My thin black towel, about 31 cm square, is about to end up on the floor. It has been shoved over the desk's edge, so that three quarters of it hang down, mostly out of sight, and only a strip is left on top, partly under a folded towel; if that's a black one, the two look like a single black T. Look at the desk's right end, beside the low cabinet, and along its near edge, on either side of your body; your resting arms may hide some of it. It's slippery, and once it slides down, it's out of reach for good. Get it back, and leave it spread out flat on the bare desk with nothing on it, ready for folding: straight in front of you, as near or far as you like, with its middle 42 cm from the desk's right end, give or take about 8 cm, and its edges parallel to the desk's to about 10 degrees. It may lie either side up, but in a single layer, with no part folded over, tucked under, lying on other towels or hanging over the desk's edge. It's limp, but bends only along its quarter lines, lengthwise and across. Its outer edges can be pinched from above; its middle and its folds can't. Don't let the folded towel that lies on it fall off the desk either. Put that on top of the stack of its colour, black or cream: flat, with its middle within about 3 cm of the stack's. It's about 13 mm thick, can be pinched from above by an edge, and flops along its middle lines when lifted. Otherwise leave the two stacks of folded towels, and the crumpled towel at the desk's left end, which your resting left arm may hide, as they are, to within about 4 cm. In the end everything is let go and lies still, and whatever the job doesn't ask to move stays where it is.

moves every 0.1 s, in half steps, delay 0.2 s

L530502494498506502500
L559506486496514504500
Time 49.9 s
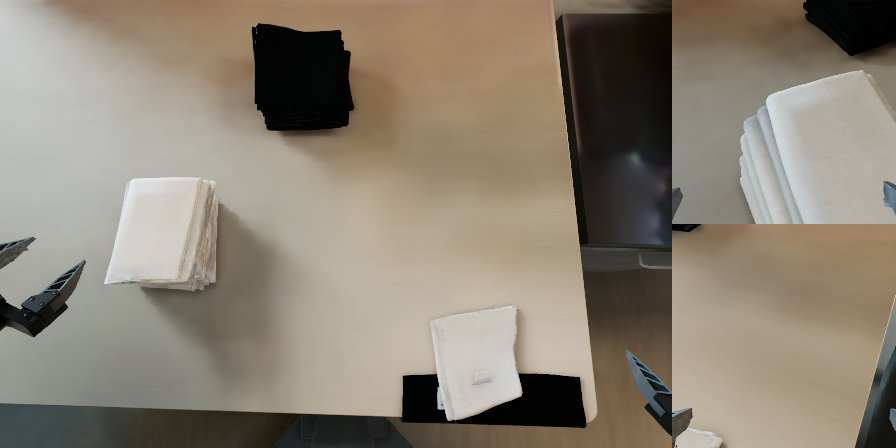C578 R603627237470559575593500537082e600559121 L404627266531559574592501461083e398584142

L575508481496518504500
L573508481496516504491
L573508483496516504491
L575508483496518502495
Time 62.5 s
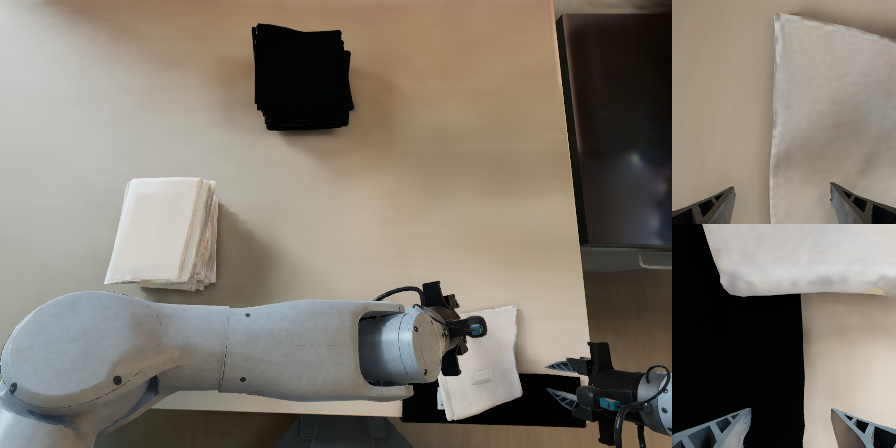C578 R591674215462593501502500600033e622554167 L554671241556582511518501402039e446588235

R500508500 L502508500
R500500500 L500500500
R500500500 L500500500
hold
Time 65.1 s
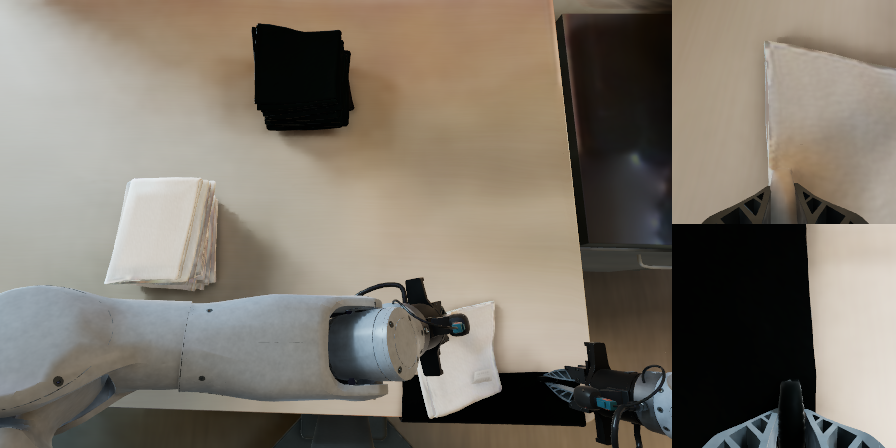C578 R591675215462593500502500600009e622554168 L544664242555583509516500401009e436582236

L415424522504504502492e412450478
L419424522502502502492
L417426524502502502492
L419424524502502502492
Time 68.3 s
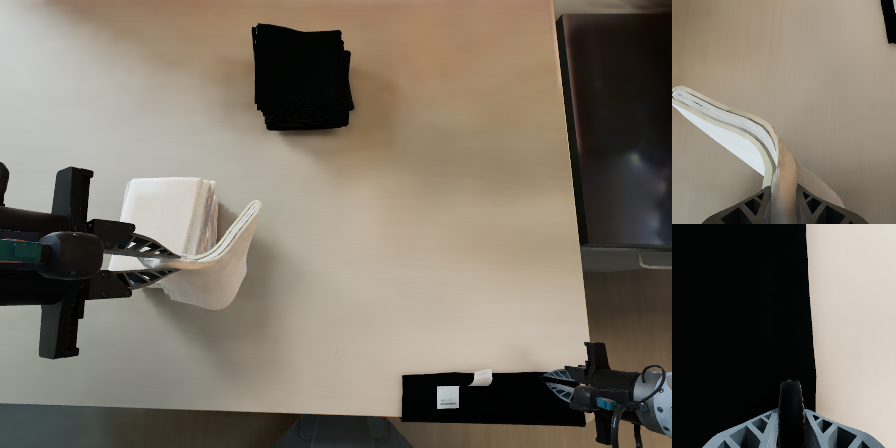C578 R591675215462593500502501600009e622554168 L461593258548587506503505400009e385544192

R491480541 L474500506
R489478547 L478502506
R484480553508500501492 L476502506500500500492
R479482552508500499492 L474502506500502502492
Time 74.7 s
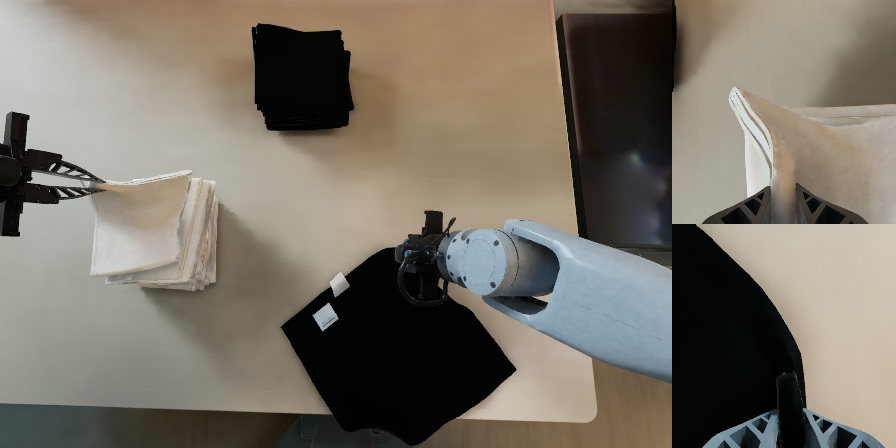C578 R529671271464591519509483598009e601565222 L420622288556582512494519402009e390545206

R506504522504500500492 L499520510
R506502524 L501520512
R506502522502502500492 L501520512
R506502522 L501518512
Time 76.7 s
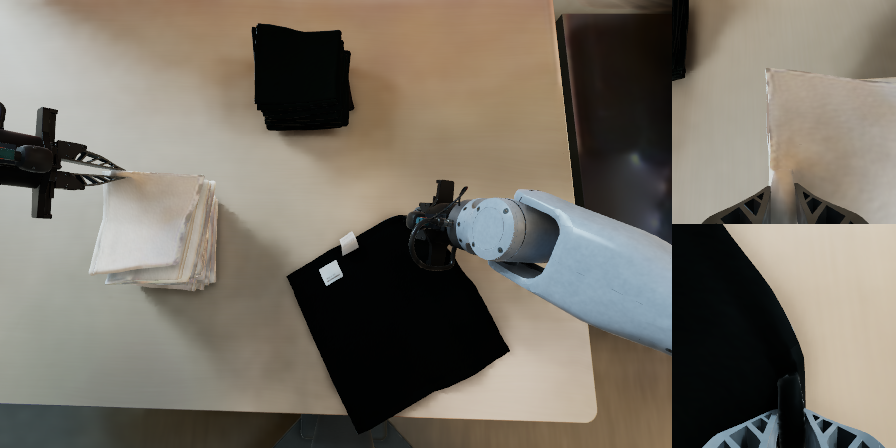C578 R534673287465590527512475596009e598567225 L419632296558580514494521402009e396551216

R502500506 L502508504
R503500508 L502506506
R500500506 L502504504
L502504502
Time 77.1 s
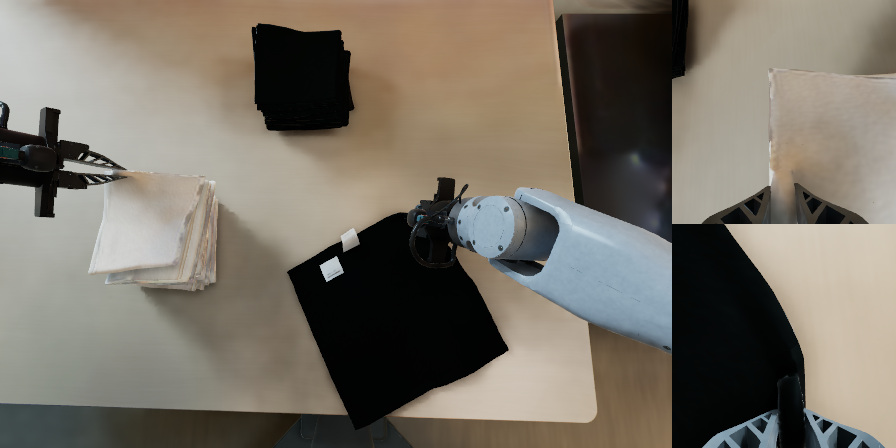C578 R535674288465589528512474596009e598567225 L419633297558580514494521402009e397551217

hold
hold
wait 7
R503500510500508500492 L500510498
R506500522500516500492 L500520494
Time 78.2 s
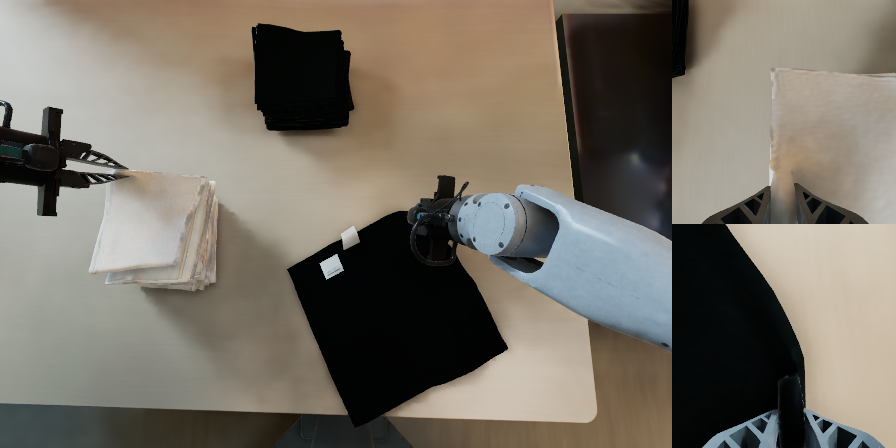C578 R535674289465589528512474596009e597567225 L420634297558580514494521402009e397552218

R508500528502518500492 L499526492
R508500528502518500492 L497516492500500500514
R508500528500518500492 L498508494498500500509
R508500528500518500492 L498502496498500500505
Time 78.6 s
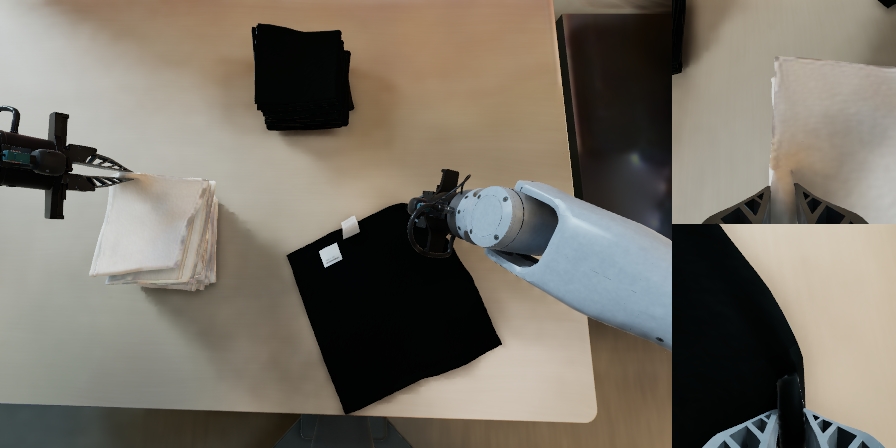C578 R536674293468589532522474594009e596568226 L420637297559580515495522403010e397553218

R508500530500518498492 L496500498500500502508
R508500528500518498492 L498498498500500502509
R506500528500518500492 L498496498500500500505
R506502522500514500492 L492486497
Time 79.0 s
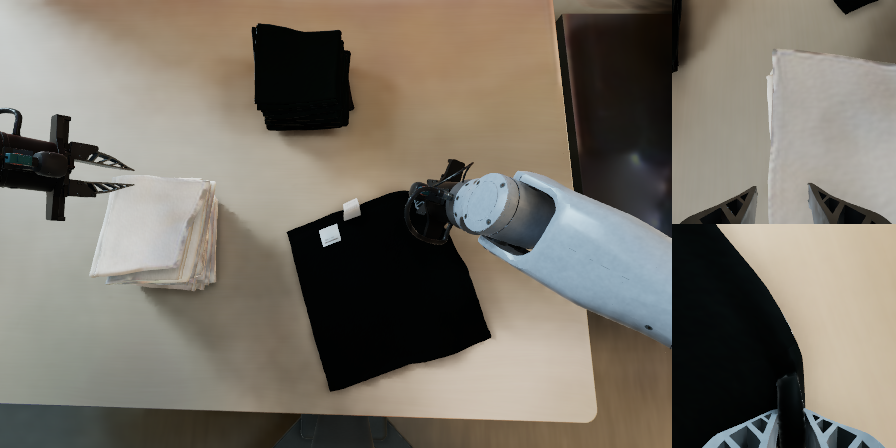C578 R537674299473590536534474590009e595570227 L420637296558580514494521403023e397553218

R505500518500510500492 L488476497
R505500516500510500492 L488472499
R507500518502510500492 L490470499
R505500516500510500492 L490470499
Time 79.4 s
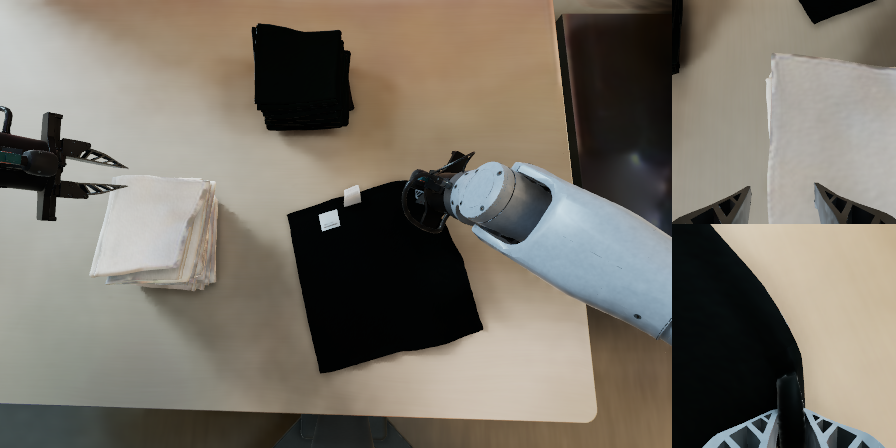C578 R538674302476590537542475587009e593571227 L419635296558580514494521402026e397552217

R505500510500508500492 L490476501
R503500510500506500492 L492480501
R503502508500506498492 L492480499
R503500508 L492478499
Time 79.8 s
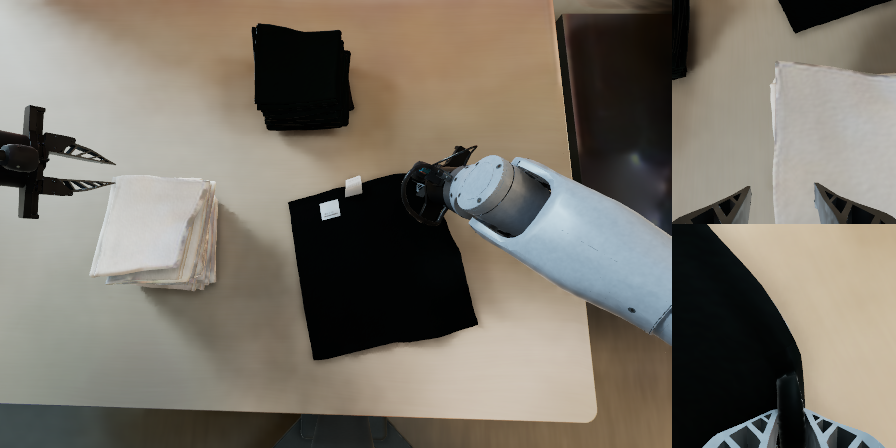C578 R539674306478589539548474584009e592572228 L417630295558580514494521402026e395550216

R502500506500504500492 L494480500
R504500506 L494482500
R502500506500504500492 L494484500
R502500506 L494486500
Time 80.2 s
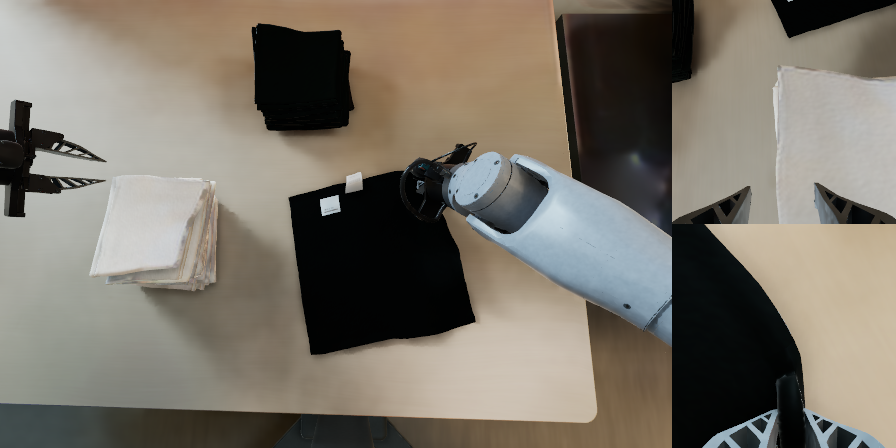C578 R540674307480589540550474583009e591572228 L416626295558580514494521402026e395549215

R502500506500504500492 L496486500
R502500504 L494488500
R502500504500504500492 L496488498
R502500504 L496490498
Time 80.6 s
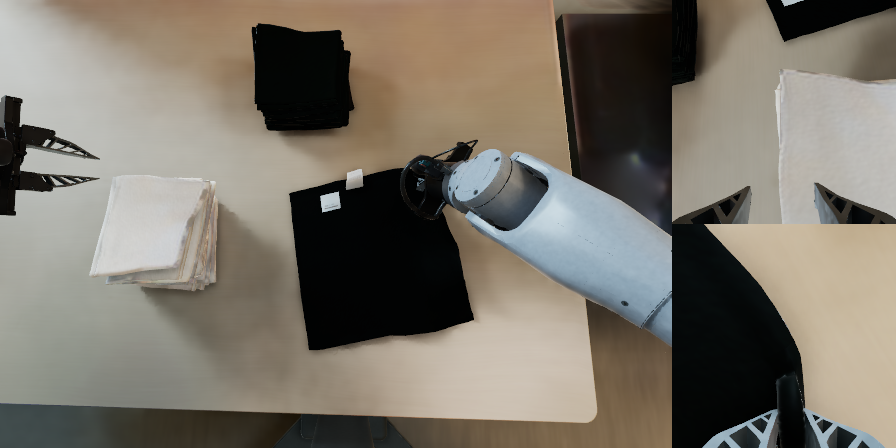C578 R540674308480589540552475582009e590573229 L415624295558580514494521402026e394548214

R502500504 L496490500
R502500504500502498492 L496490500
R502500504500504498492 L494490500
R502498504 L494490500
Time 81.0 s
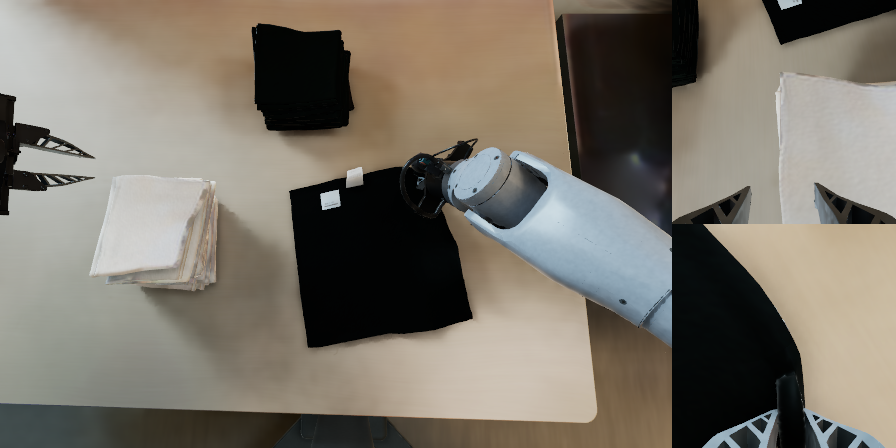C578 R540674308481589541553475581009e590573229 L415622295558580514494521402026e394547214

R502500504 L494490500
R502500504500504500492 L494488500
R502500504 L494488500
R502500504 L494490500
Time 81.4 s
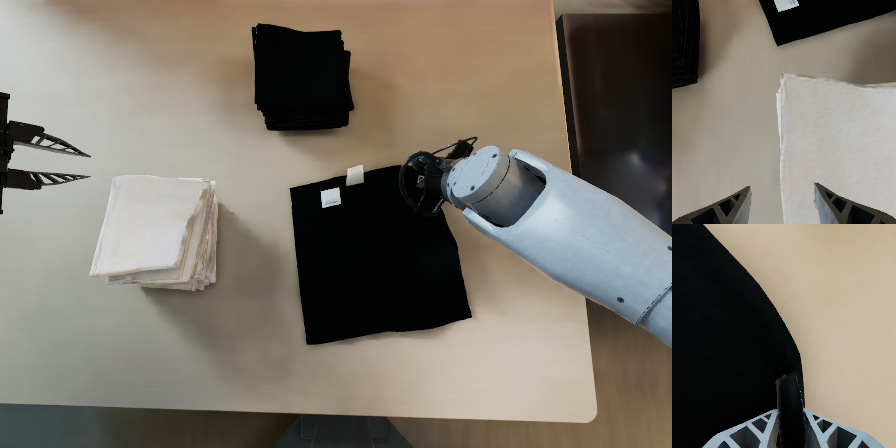C578 R540674309482590541554474580009e590573229 L414620294558580514494521402026e394547213

L496492500
L496496500
hold
hold
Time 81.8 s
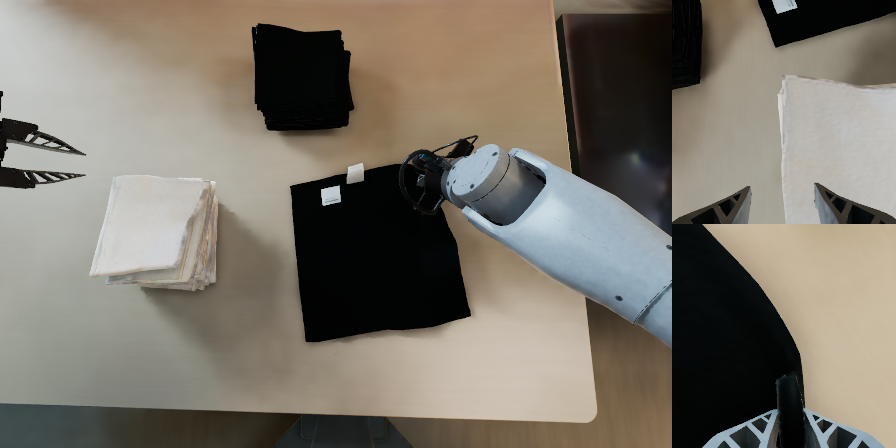C578 R541674310483590541555474579009e589573229 L414619294558580514494521402026e394546213

hold
R500500504500508500492
R498500506500514500492
R494500506500514500492
R496502504500508500492
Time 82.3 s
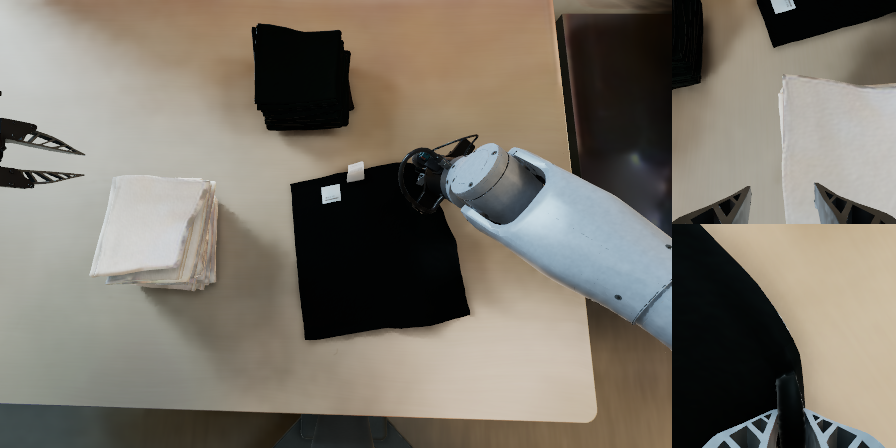C578 R541673310484590542558474577009e589574229 L413619294558580514494521403026e394546213

R496502504500510500492
R498500506500514500492
R496500506500514500492
R498502504500510500492
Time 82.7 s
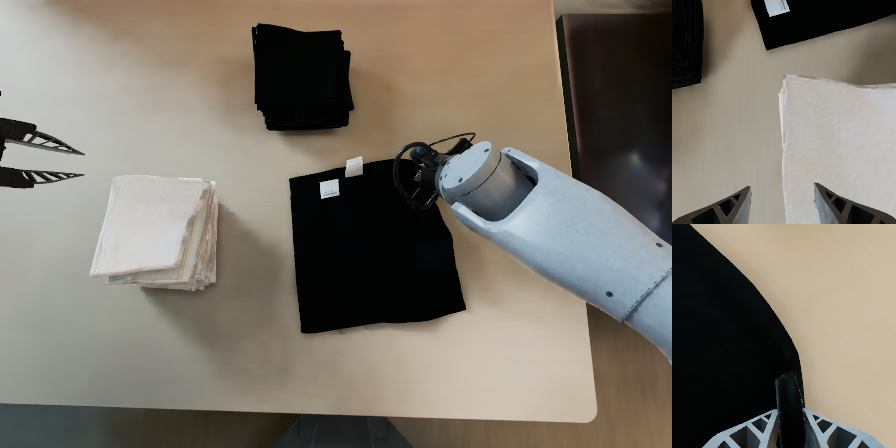C578 R541674311488590543564474572009e588575229 L413619294558580514494521402026e394546213

hold
hold
hold
hold
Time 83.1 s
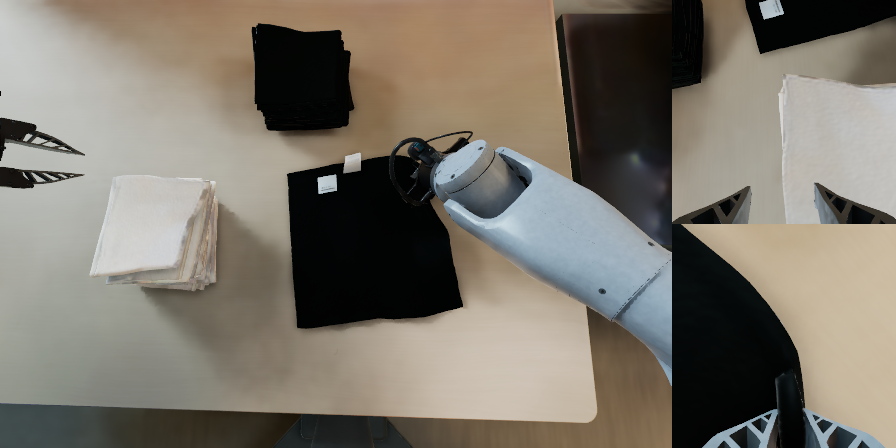C578 R540673312490589544569474568009e587577229 L413619294558580514494521402026e394546213

hold
hold
hold
hold
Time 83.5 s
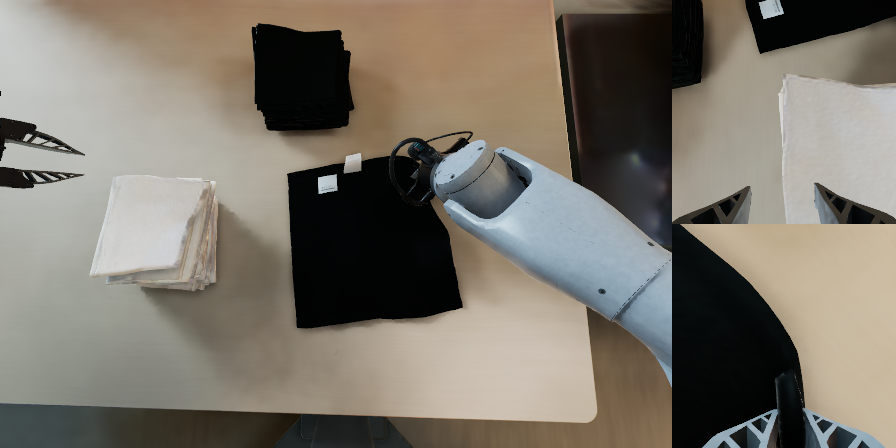C578 R540674312490589544569474568009e587576230 L413619294558580514494521402026e394546213

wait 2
R502500504502484498492
R502500506502470498492
R507496508502478498492
R509496511504480498492
R505498510504472498492
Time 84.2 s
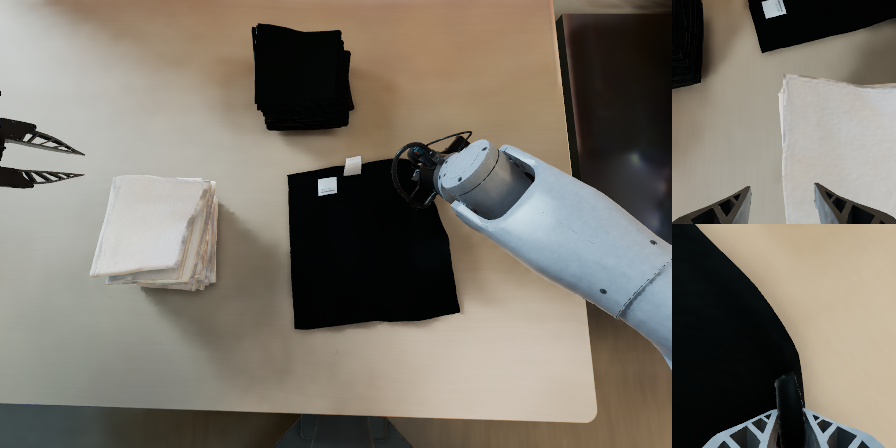C578 R540674312485589542560474576009e587575230 L413619294558580514494521402026e394546213

R507498510502476498492
R505496510502476498492
R503496510502470498492
R505496510502478498492
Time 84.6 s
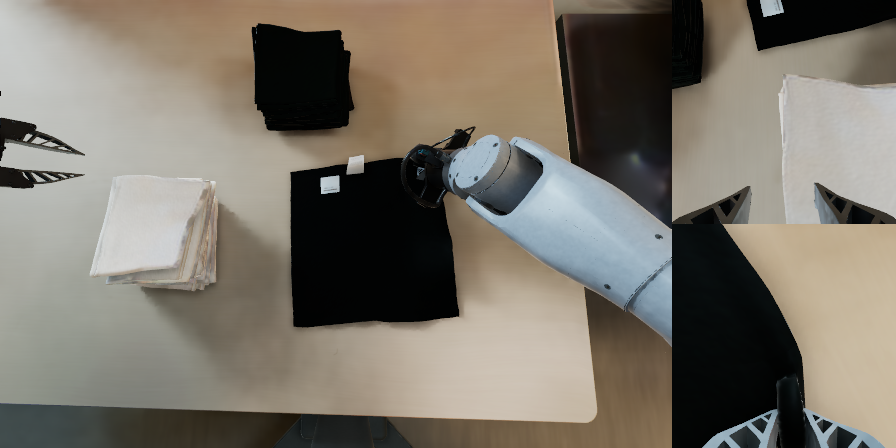C578 R540674314478589541545472585009e586573231 L413619294558580514494521402026e394546213

R505496512504476498492
R501498510504466500492
R503498508502478500492
R503498508502478498492
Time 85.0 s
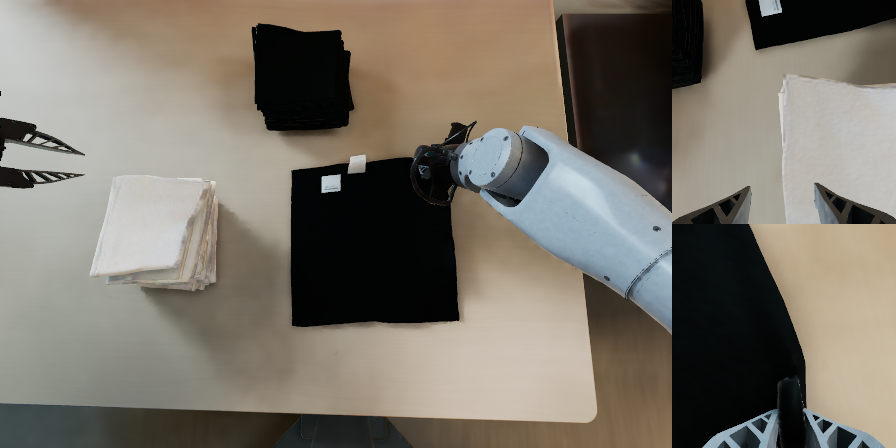C578 R540674315471588537526470592009e584572233 L413619294558580514494521402026e394546213

R498498506504466498492
R501498510504462498492
R501498510504462500492
R500500506502480500492
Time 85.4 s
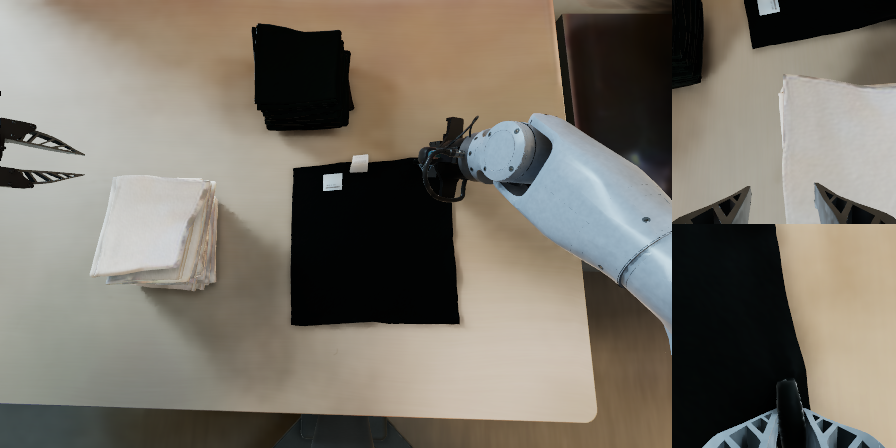C578 R540674316465588532509469595009e581572234 L413619294558580514494521402026e394546213

hold
hold
hold
hold
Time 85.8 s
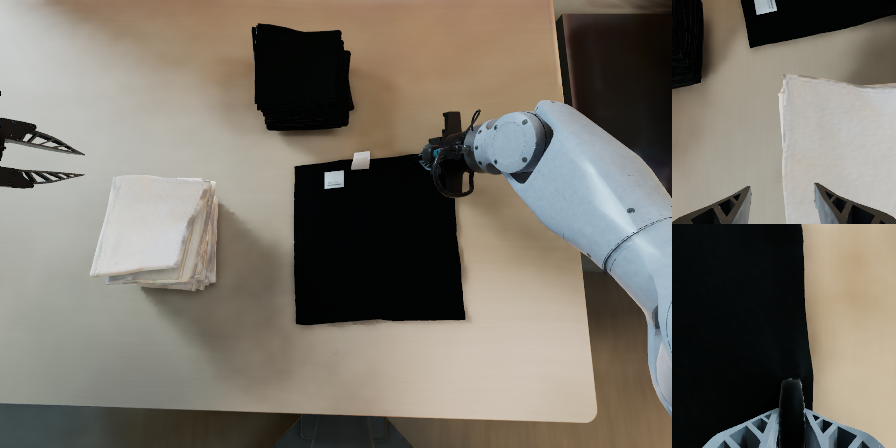C578 R540673317460587528494467594009e576574236 L413619294558580514494521402026e394546213

R500500500500500498514
R500500500500500498509
R498498500500498500505
hold
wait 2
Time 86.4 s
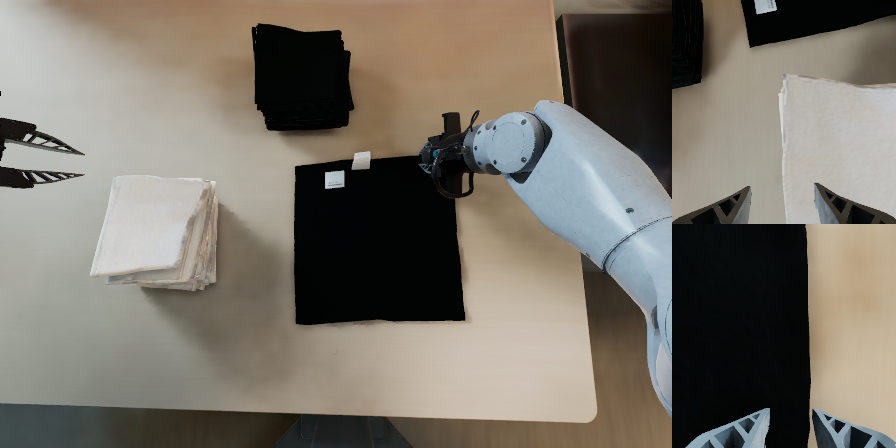C578 R540674317460588527494468594017e576574236 L413619294558580514494521402026e394546213

R502496500500500500509
R502494500500500500509
R510466495500500500505
R517436491
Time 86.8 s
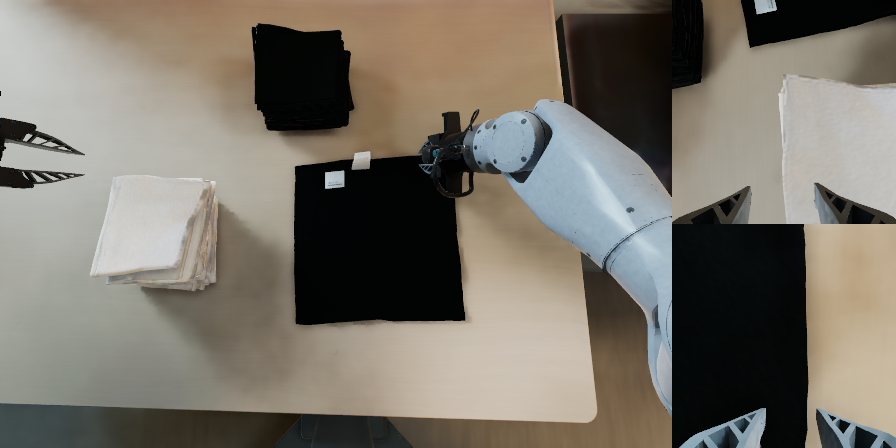C578 R539673317460588527493468594023e577573236 L413619294558580514494521402026e394546213

R526406492
R529392490
R520430495
R510474501
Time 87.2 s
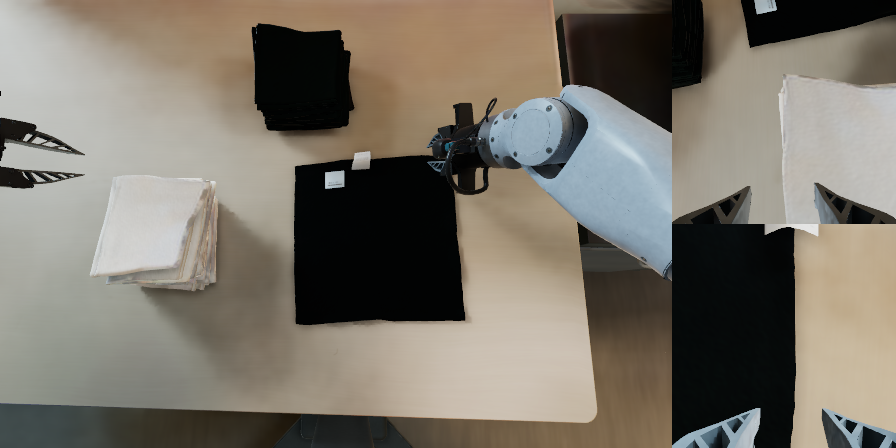C578 R541663315460588527493468595025e585565234 L413619294558580514494521402026e394546213

hold
hold
hold
hold
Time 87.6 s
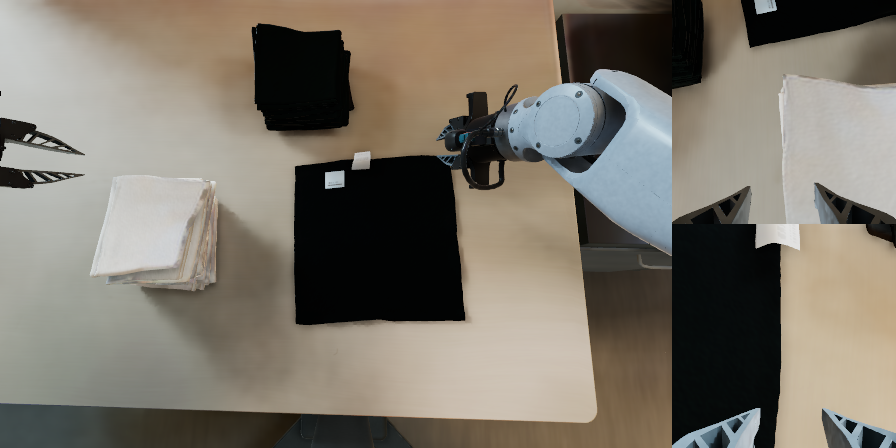C578 R544654314460587527493467594025e590560232 L413619294558580514494521402026e394546213

hold
hold
hold
hold
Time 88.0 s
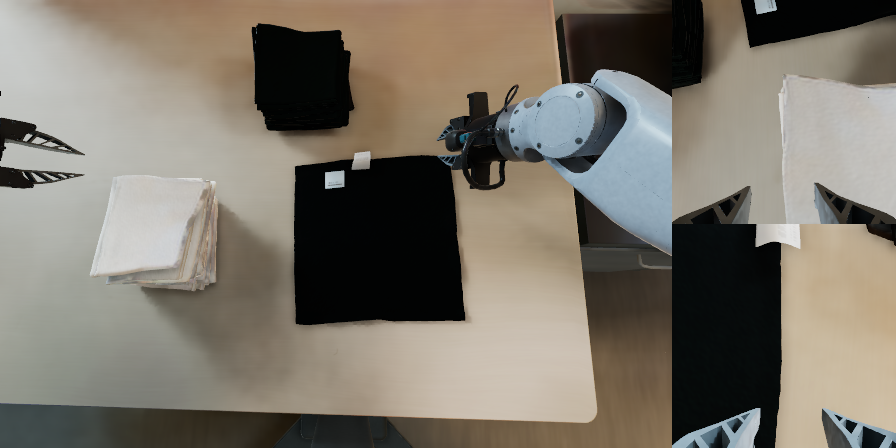C578 R544654314460587527493468594025e590560232 L413619294558580514494521402026e394546213

hold
hold
hold
hold
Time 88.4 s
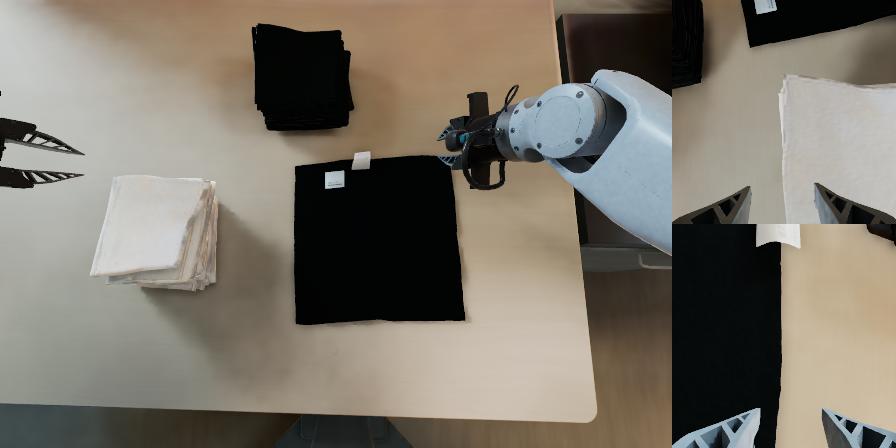C578 R544654314460588527493468594025e590560232 L413619294558580514494521402026e394546213

hold
hold
hold
hold
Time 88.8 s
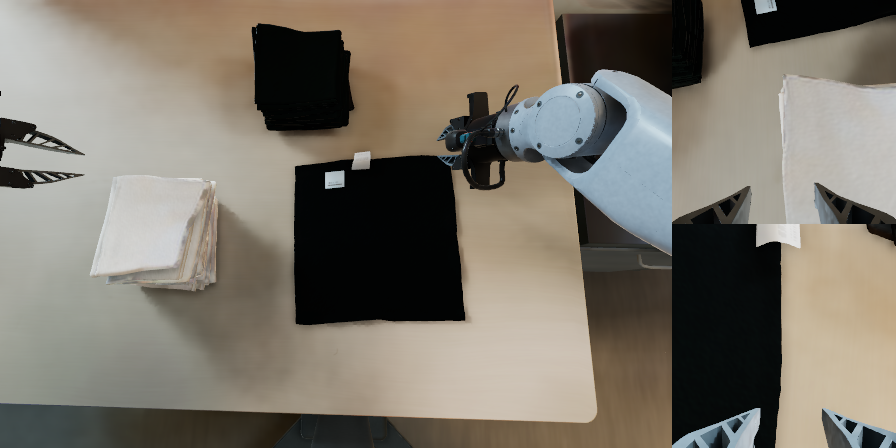C578 R544654314460588527493468594025e590560232 L413619294558580514494521402026e394546213

done
